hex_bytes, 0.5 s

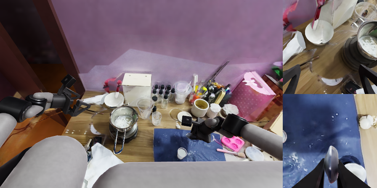R 244 637 331, -33 94 10, 28 0 96, 16. L -266 468 415, 55 63 54, 72 -4 -69, 89. Base. Camera 685, 0 71 70, 100 1 0

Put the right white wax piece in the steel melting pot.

AB47936968247E9846FFF7337B670A6178D49EA028800800800
